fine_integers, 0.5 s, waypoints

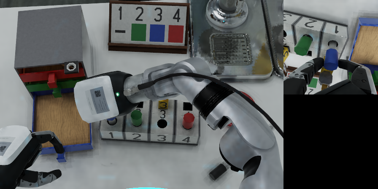R 342 91 108, 35 -5 -94, -14 98 -11, 25, tips 11 112 168, 7 158 176, -1 112 105, -22 117 102, -41 128 102. L 218 186 133, 3 -69 -72, 99 -5 9, 33, tips 14 109 163, 20 164 177, 17 111 102, 38 117 97, 57 126 94. Camera -18 -4 843, 48 3 -88, 2 -100 -3
34224,9101,10823,-2188,27830,-1137,2476,1132,11223,16819,735,15782,17573,-125,11210,10453,-2195,11702,10187,-4112,12756,10221,21778,18575,13263,18300,16698,-6457,3268,1356,10942,16311,1977,16416,17662,1700,11148,10167,3781,11716,9679,5706,12561,9356

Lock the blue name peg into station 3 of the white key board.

34105,8123,17270,-2232,27786,-980,714,1132,11220,16820,735,15782,17573,-124,11210,10452,-2191,11705,10173,-4110,12756,10213,21776,18571,13256,18286,16710,-6459,3912,1354,11028,16280,1978,16368,17652,1699,11149,10165,3780,11717,9676,5701,12563,9346
